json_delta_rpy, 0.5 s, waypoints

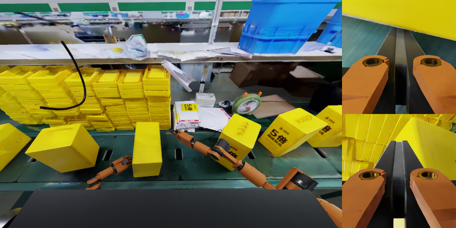R 533 6 286, 69 66 -29, -7 -34 -94, 0. L 476 298 11, 68 -47 -56, -71 -59 -37, 0. Base. Camera 54 0 921, 71 1 -70, 0 -100 -1

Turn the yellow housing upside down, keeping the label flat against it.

{"right": {"position": {"x": 5.1, "y": -11.4, "z": 0.5}, "rotation": {"roll": 0.0, "pitch": -0.1, "yaw": 0.0}}, "left": {"position": {"x": 1.6, "y": 21.8, "z": 6.9}, "rotation": {"roll": -0.6, "pitch": -0.7, "yaw": -0.1}}}
